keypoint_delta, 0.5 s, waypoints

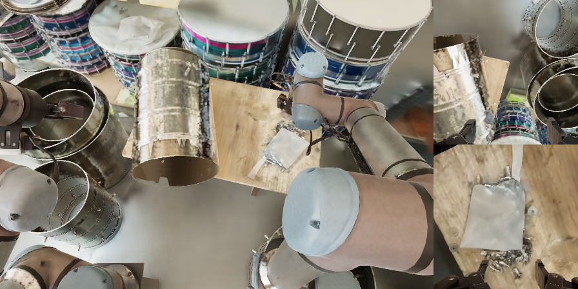R 286 800 552, 11 98 14, -79 0 61, 59. L -366 521 366, 1 87 49, -100 1 0, 87. Camera 954, 1 88 48, 100 -1 0

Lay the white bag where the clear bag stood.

R404550394459503483495503455 L500500500495500500504500500
